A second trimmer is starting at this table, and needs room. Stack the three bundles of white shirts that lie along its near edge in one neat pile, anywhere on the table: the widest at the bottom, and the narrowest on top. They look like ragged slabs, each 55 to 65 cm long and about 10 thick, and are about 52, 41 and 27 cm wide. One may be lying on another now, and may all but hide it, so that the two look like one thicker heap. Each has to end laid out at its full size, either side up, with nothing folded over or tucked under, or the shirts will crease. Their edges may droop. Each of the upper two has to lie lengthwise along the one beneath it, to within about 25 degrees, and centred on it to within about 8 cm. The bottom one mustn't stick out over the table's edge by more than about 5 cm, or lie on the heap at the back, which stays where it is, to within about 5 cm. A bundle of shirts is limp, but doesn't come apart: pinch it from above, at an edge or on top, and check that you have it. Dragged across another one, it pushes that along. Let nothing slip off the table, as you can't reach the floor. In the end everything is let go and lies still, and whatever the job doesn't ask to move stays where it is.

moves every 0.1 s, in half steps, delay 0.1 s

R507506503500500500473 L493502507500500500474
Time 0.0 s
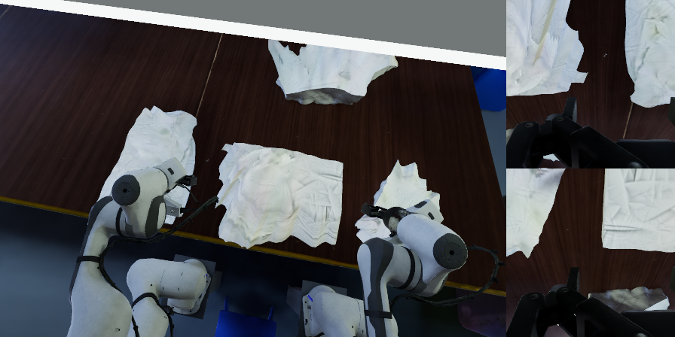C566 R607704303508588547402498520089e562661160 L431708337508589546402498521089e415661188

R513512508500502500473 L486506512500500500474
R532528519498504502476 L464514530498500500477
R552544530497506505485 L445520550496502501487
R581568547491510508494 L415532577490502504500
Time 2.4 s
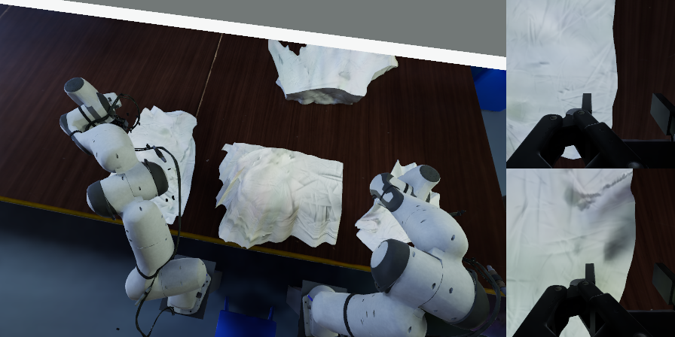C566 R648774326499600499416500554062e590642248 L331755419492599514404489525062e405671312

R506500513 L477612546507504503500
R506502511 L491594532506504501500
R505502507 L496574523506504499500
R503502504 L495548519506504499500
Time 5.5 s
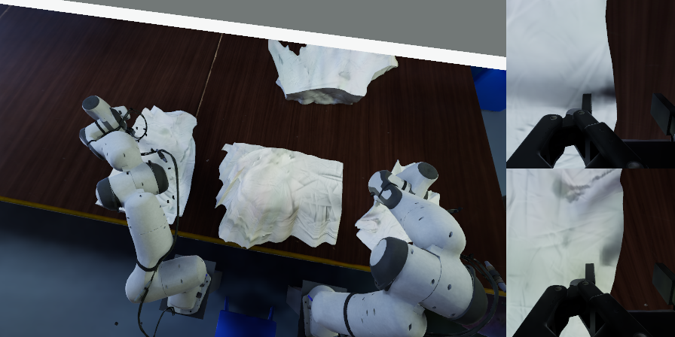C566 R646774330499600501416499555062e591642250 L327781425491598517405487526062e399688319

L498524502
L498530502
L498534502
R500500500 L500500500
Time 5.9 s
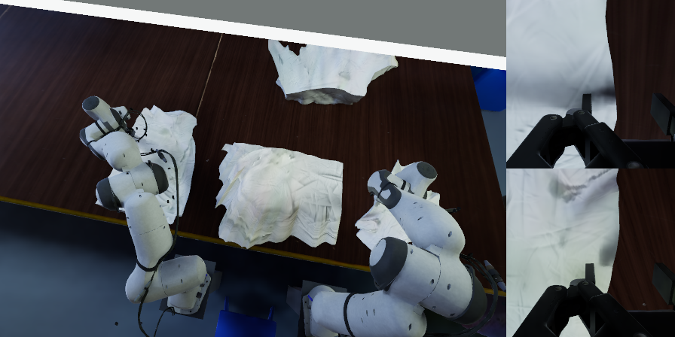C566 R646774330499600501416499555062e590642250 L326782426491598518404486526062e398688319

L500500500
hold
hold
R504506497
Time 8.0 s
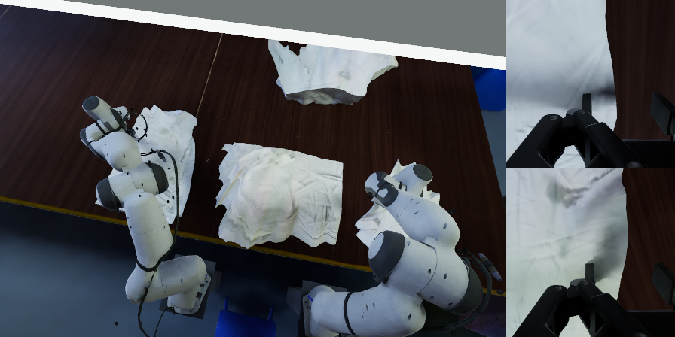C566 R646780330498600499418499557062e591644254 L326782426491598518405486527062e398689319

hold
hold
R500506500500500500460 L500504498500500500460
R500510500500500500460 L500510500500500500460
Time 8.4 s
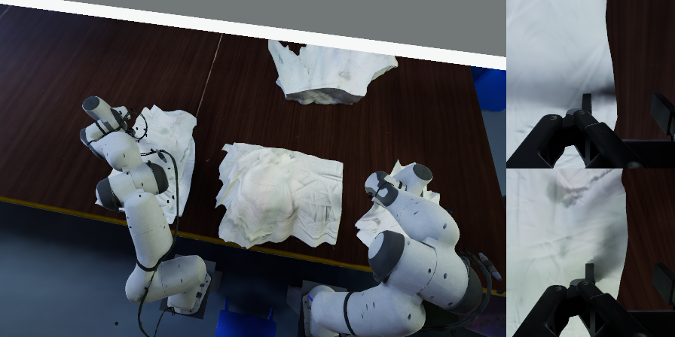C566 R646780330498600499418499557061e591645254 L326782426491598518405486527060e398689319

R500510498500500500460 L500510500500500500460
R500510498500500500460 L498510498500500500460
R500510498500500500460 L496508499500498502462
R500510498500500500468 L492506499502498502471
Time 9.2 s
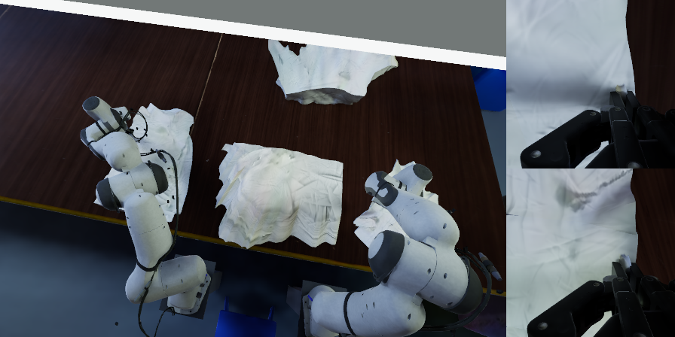C566 R646780330498600499418499557010e591645254 L327783425492598517404488527009e398689319

R500508500500500500490 L494504501
R500508500 L496504503
R500506500 L498502502
R502504500 L500502502
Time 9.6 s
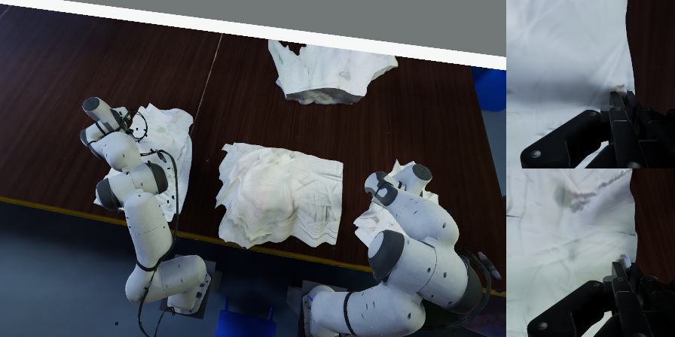C566 R646781330498600498418499557010e592645254 L326783426491598518404487526009e398689319

hold
hold
hold
L506492499
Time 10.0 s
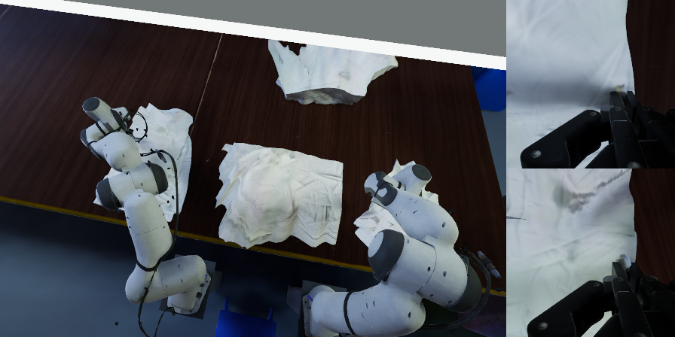C566 R646781330498600499418499557010e592645254 L326783426491598518404487526009e398689319

L512484498
L523458494498500498491
L537432490
L560392482495500497491
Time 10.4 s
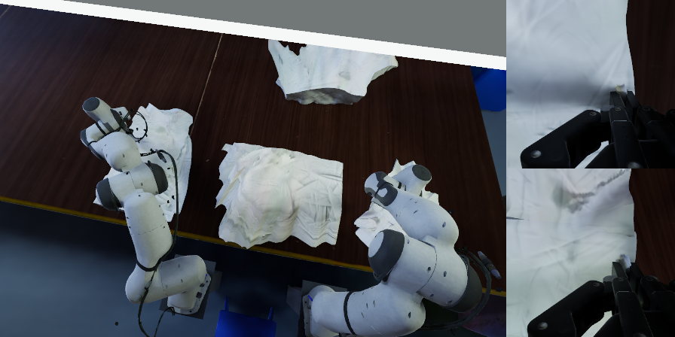C566 R646781330498600499418499557010e592645254 L326782426491598518404486526009e398688319

L579360473491500495491
L601330461487500492491
L611312449484500488491
L614304443486500488491
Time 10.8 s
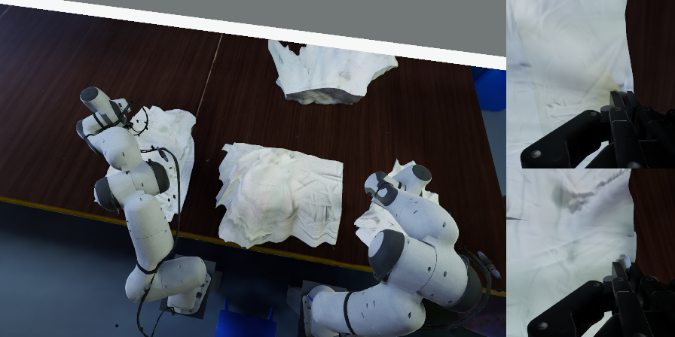C566 R646781330498600499418499557010e592645254 L334766427491598517405487527009e403679316

L610302439486498490491
L605302438491498493491
L604304440493498495491
L602304441500498498491
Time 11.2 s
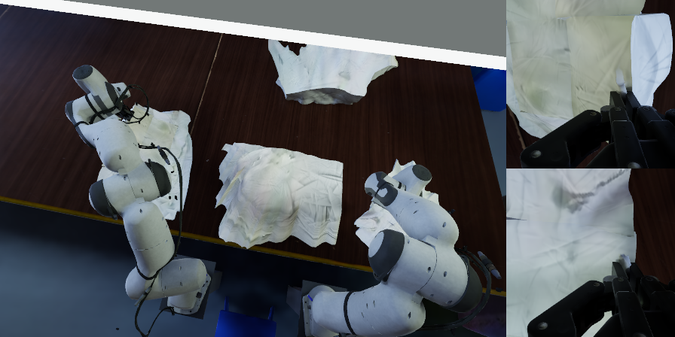C566 R646781329498600499418499557010e592645254 L350736422495599513404491527009e410664308

L600302441504500499491
R502490498 L598300441511500502491
R505482495 L595300440514500502491
R514456488 L591298438517508505491
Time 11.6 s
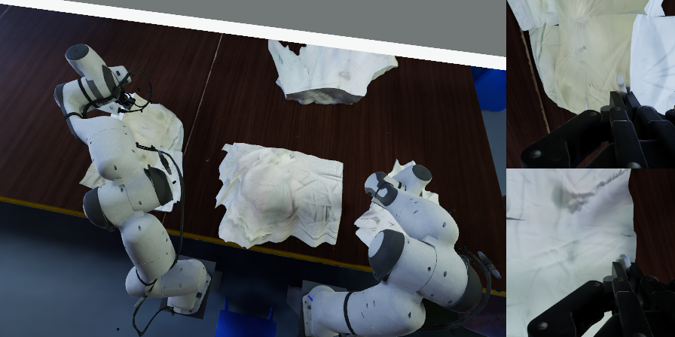C566 R646781329498600499418499557010e592645254 L363710420493598519404488527009e416653297

R523430480 L585296437517516505491
R535390468 L575294439516530510491
R543360456 L568294444512540514491
R554328446 L558304446509550517491
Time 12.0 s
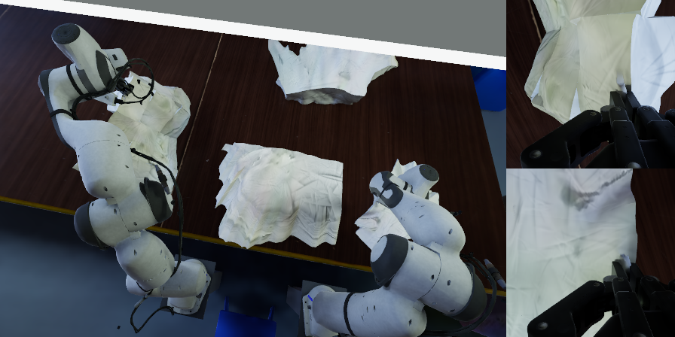C566 R649774328498600500418499558010e591643249 L373685417491595529408481533009e419645287

R559312440 L550310449505556519491
R559302438500496500490 L554332432500560522491
R555302438 L559350417496562523491
R549300441 L578378384490568524491
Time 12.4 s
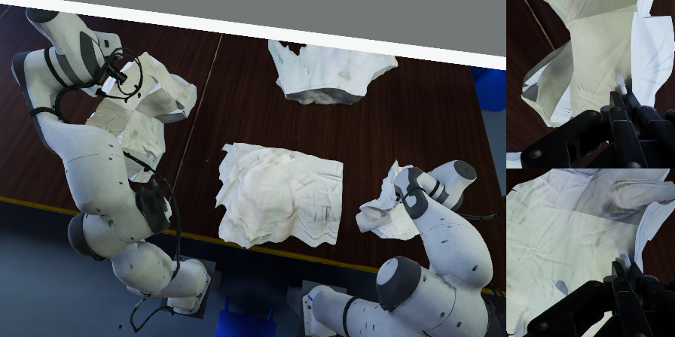C566 R658749321498600501418498558010e589638236 L381662411492593535421473555009e420642280

R547300443 L594396355484574523491
R542298448498516498491 L607422328477578522491
R540298451496536499491 L613444311473582519491
R528298451495564497491 L611464301468582513491
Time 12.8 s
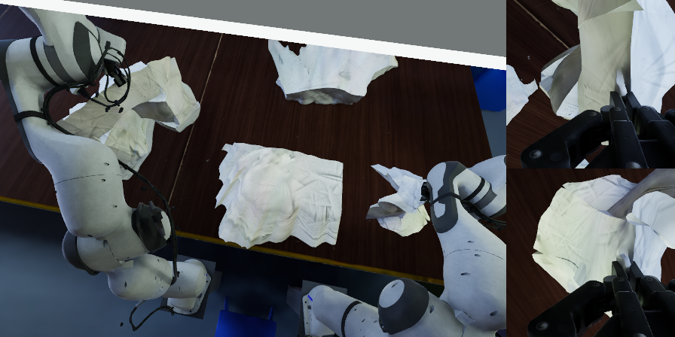C566 R665718313497600503421496562010e586636225 L397649392494596528453472584009e422638269

R518298452493584497491 L609478300465580510491
R494312452493590497491 L596486310466572506491
R474326454493590497491 L588488323468566505491
R454356455493578497491 L573488344474554504491
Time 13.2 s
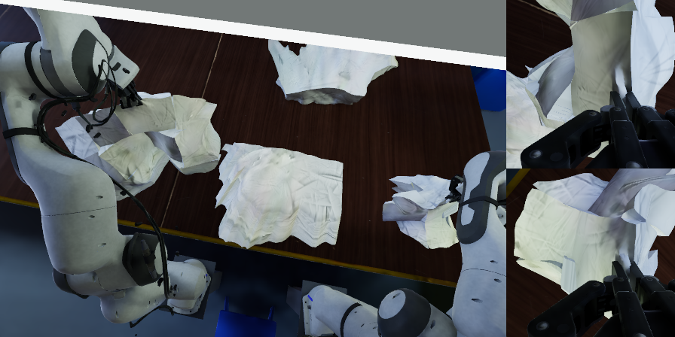C566 R666695308498600504448496585010e584635220 L412647370500599514483486598009e422636258

R442378457493568497491 L564488360478546504491
R445404460493552497491 L549486382485534505491
R451422463493542497491 L538486398488528504491
R466440467493530497491 L523486419492520503491
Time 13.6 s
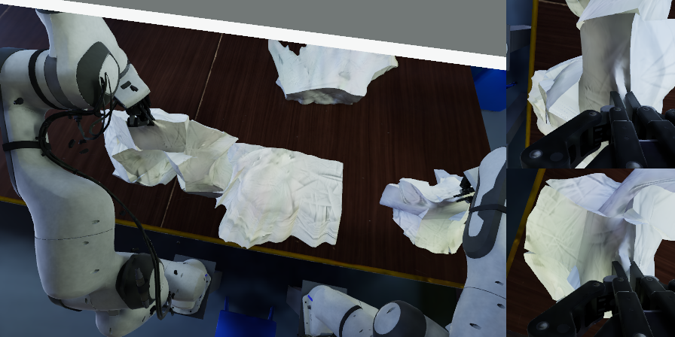C566 R657679304498600504476496597010e581635215 L423647354501600503504497600009e422635250

R479454471493522497491 L511486433494516503491
R492466477493514497491 L501484447496510503491
R501474480493510497491 L497484456497508505491
R503478481495508497491 L494482463499506504491
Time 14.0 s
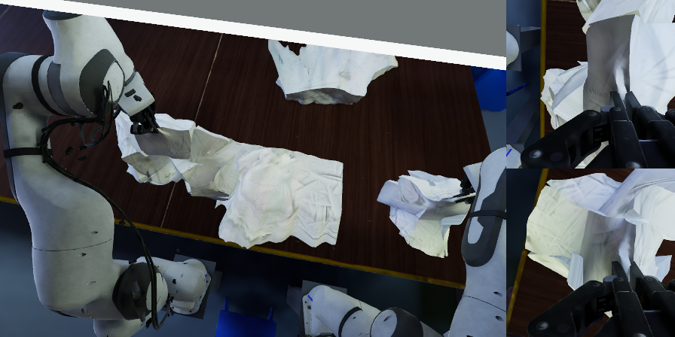C566 R653675302498600504484496599010e579635213 L426648348502600500509500600009e422635246

R505478483495508497491 L494482466499506504491
R503478483495508497491 L492482467499506504491
R503478483495506497491 L493480469501506504491
R502480488495504497491 L494482475
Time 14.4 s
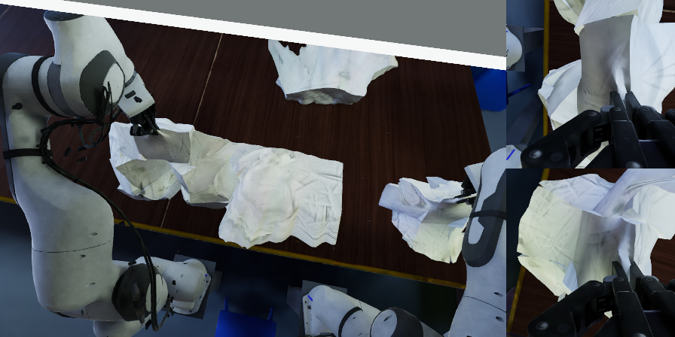C566 R653674301499600503486497599010e579635213 L426647346501600499510501599009e422635245

R501486492 L497486482
R499492496 L498492490
hold
L501504504
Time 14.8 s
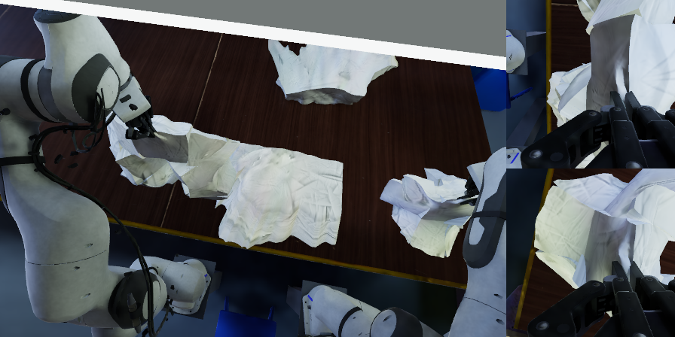C566 R653672300500600502487498599010e579635213 L426645343500600501512500599009e421635243

L501506504
L499504504
L499502506
L499500506
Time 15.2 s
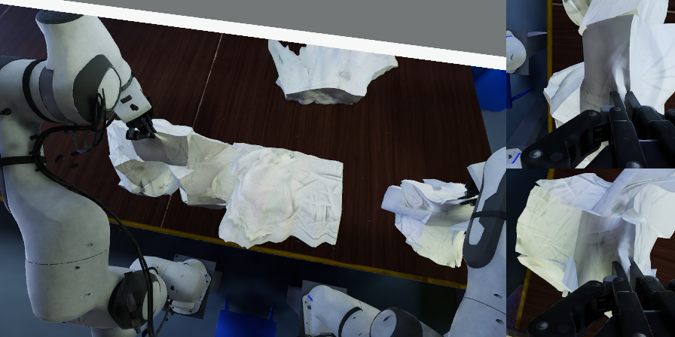C566 R653671300500600501487499599010e579635213 L426646343500600500512500599009e421635243

L499500506
L499498506
L501498504
L501498504
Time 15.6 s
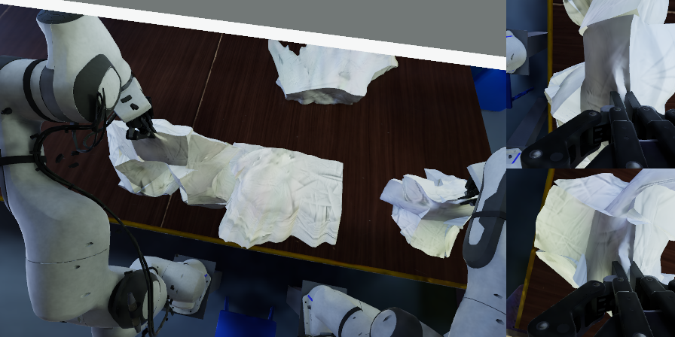C566 R653671300500600501487499599009e579635213 L426646343500600499512501599009e421635243

L501496504
L501496504
L501496504
L500496502
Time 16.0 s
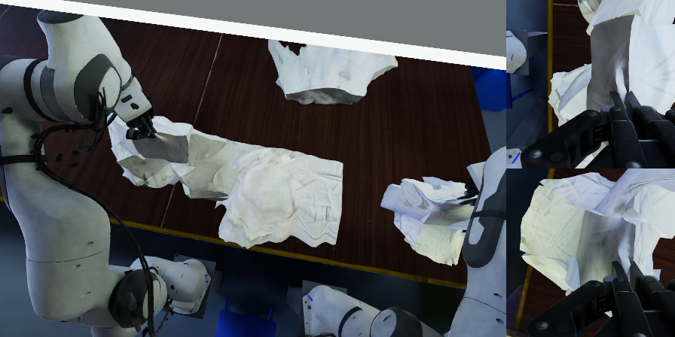C566 R653672300500600501487499599009e579635213 L426646344500600499512501599009e421635244

hold
hold
hold
hold
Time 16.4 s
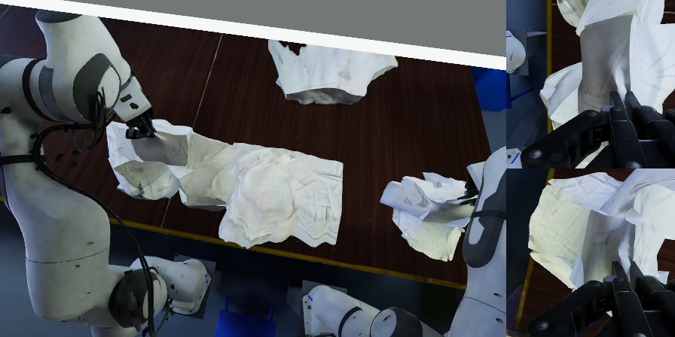C566 R653672300500600501487499599009e579635213 L425645344500600500512500599009e421635244

hold
hold
hold
hold
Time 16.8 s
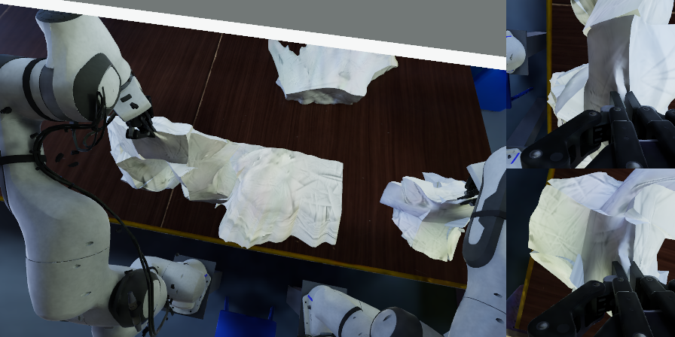C566 R653672300500600501487499599009e579635213 L426646344500600500512500599009e421635244

hold
hold
hold
hold
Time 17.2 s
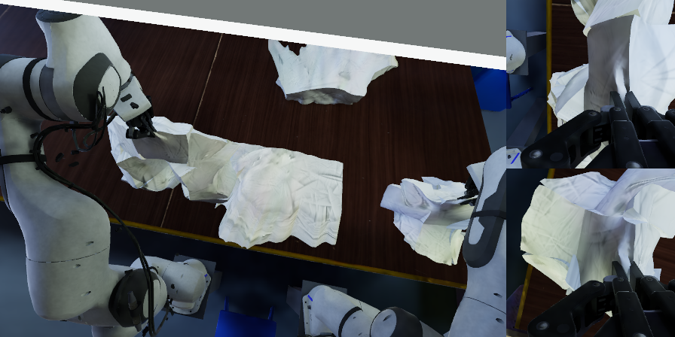C566 R653672300500600501487499599009e579635213 L426646344500600500512500599009e421635244

hold
hold
hold
hold
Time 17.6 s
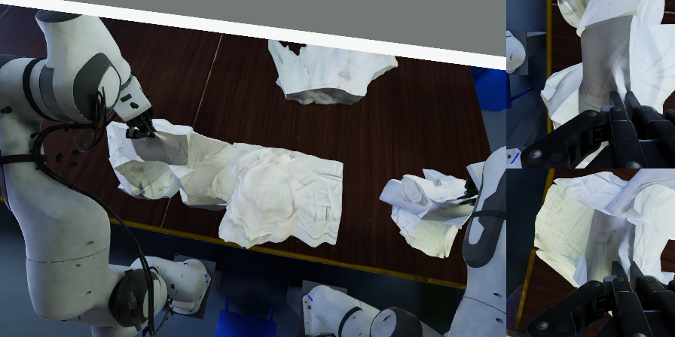C566 R653672300500600501487499599009e579635213 L425646344500600500512500599009e421635244

hold
hold
hold
hold
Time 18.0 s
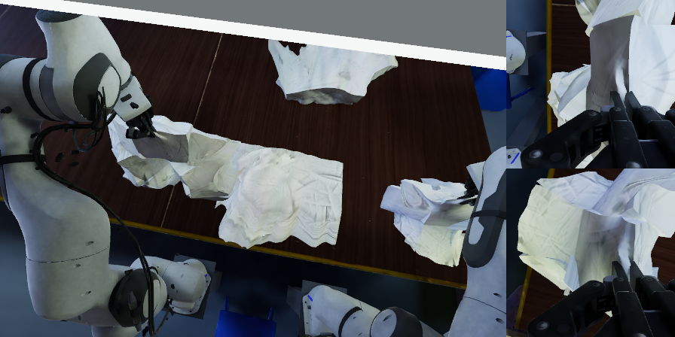C566 R653672300500600501487499599009e579635213 L425646344500600500512500599009e421635244

hold
hold
hold
hold
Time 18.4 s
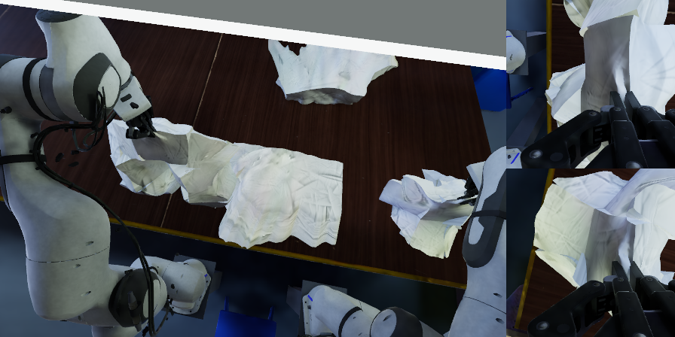C566 R653672300500600501487499599009e579635213 L425646344500600500512500599009e421635244

hold
hold
hold
hold
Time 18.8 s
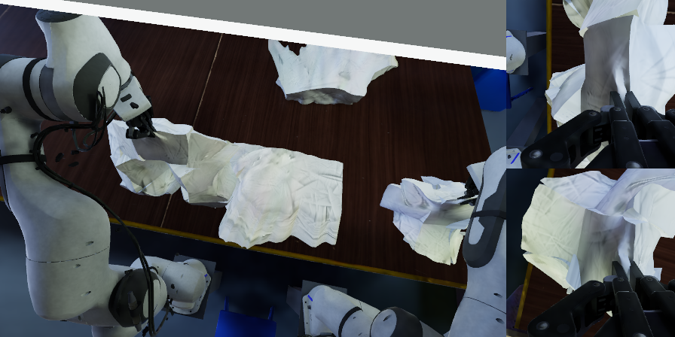C566 R653672300500600501487499599009e579635213 L425646344500600500512500599009e421635244

hold
hold
hold
hold
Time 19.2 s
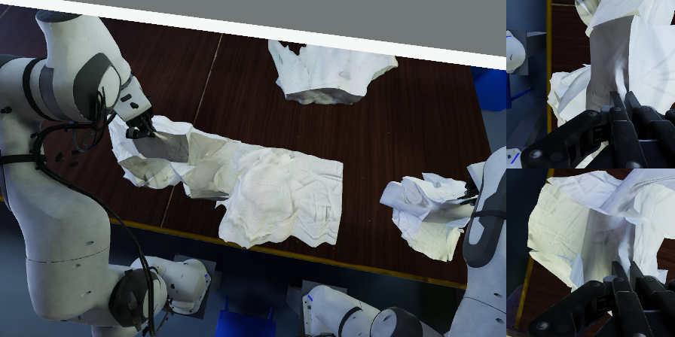C566 R653672300500600501487499599009e579635213 L425645344500600500512500599009e421635244

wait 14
L507502491498500500491
L512502484
L528504459492502501491
L540506435488504502491
L561510401482510503491
L575514378477514506491
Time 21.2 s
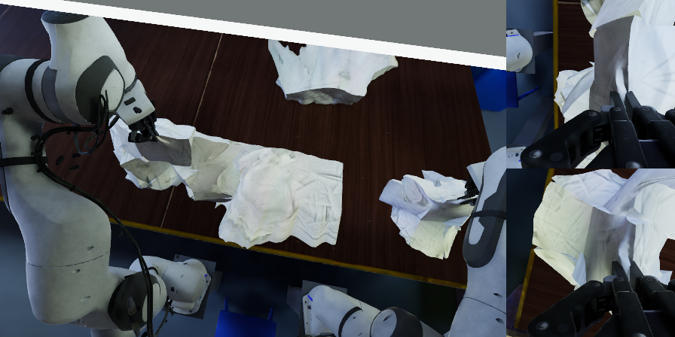C566 R653672300500600501487499599009e579635213 L429645339499600496514504599009e421635242

L589518353473520509491
L597522338469526511491
L597528342474526512491
L593532353478526516491
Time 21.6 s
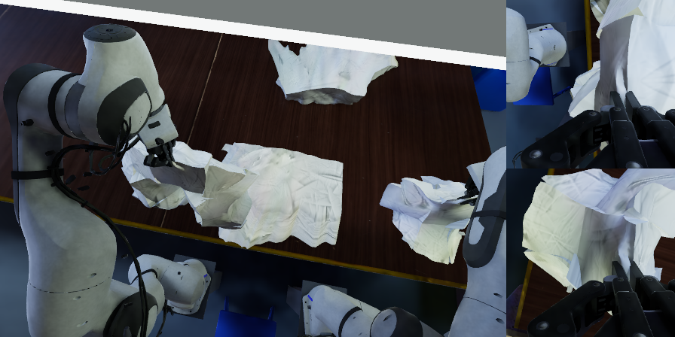C566 R653672300500600501487499599009e579635213 L443646318494598484526518595009e421636236

L584542381484520515491
L575550402490516514491
L566564446493510509491
L557576478495506507491
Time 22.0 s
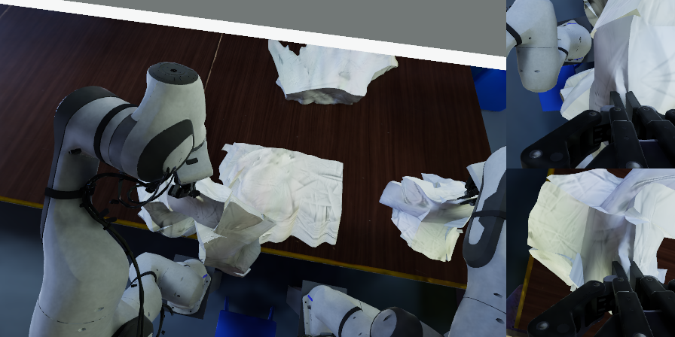C566 R653672300500600501487499599009e579635213 L457650300485596478536526589009e420637229

L565592528500502502491
L575606559504500497491
L592612588509498492491
L605612606514496489491
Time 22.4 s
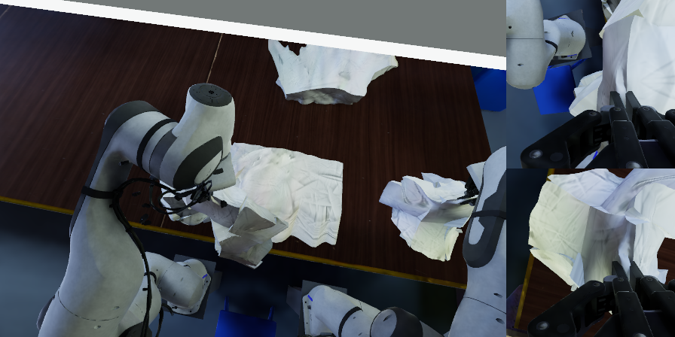C566 R653672300500600501487499599009e579635213 L467662303484597480540525588009e421637228

L613612619518496485491
L616610623520496485491
L614608623520496485491
L610608624518496485491
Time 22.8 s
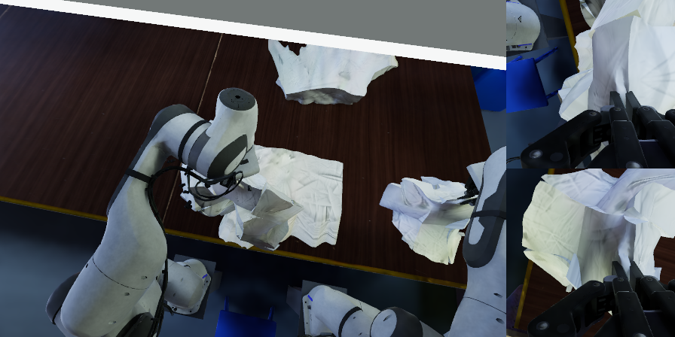C566 R653672300500600501487499599009e579635213 L486679324493599492541510591009e424636235

L610610624512496488491
L606614624509496492491
L606622624503492495491
L608628624500490500491
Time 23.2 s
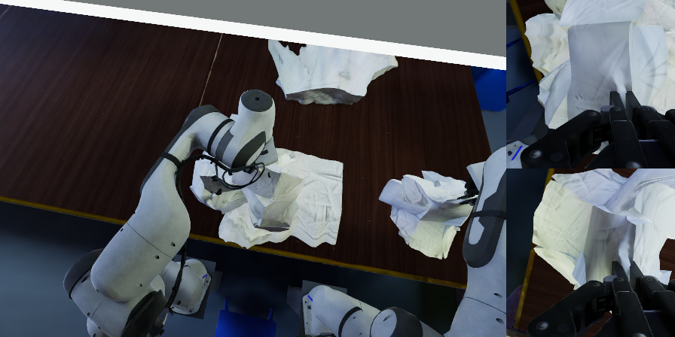C566 R653672300500600501487499599009e579635213 L503694341501600500541500591009e431635247

L610630626498488502491
L614632627499484504491
L616636623497482505491
L617642620496480503491
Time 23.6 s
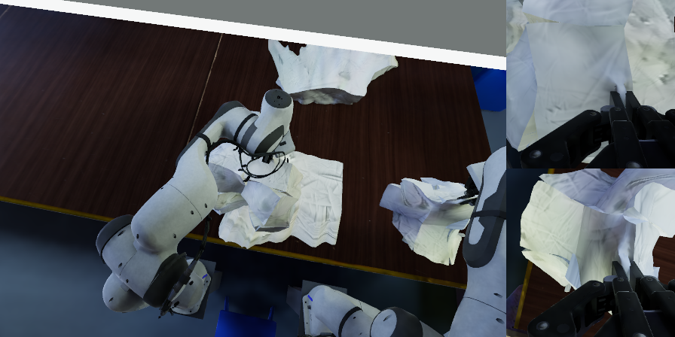C566 R653672300500600501487499599009e579635213 L519711358501600501535499594009e440639266

L612652611496480503491
L605660606496478503491
L595658594498480502491
L584652581498482502491
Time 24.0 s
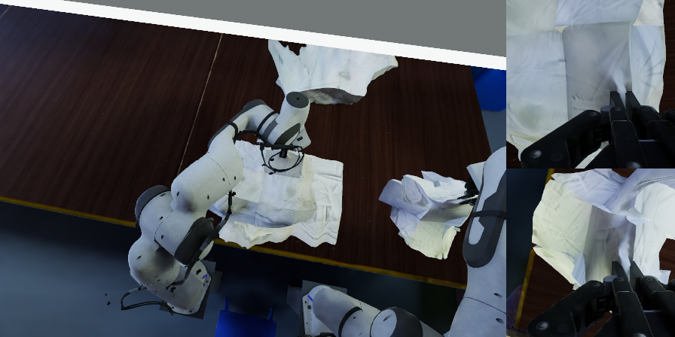C566 R653672300500600501487499599009e579635213 L532730370501600500528500596009e450647283

L570638565498486502491
L560626555500490502491
L548604547500492502491
L541588540500492500491
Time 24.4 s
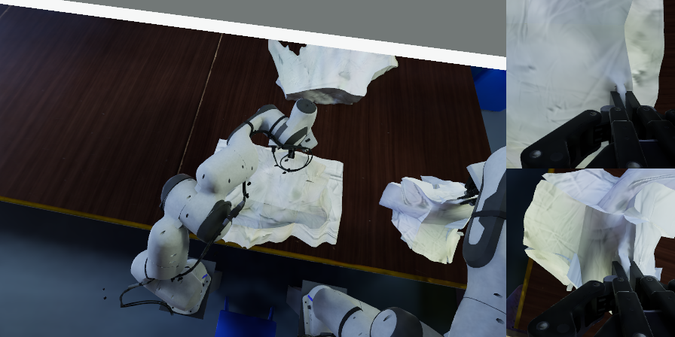C566 R653672300500600501487499599009e579635213 L543751378500600499523501597009e460660295

L532566531500494500491
L521552527
L512538522
L505528517
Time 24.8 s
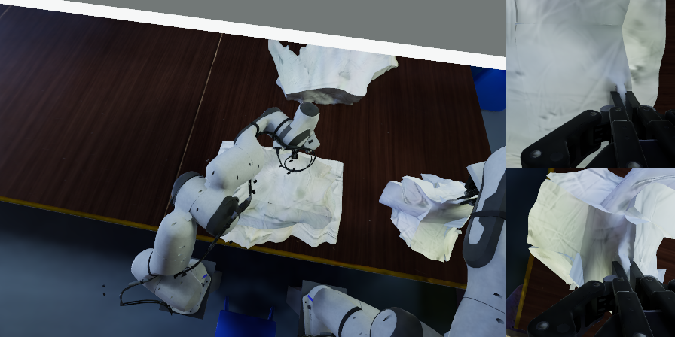C566 R653672300500600501487499599009e579635213 L547756381500600498522502597009e463665299

L503524516
L500522514
L500522512
L498524512
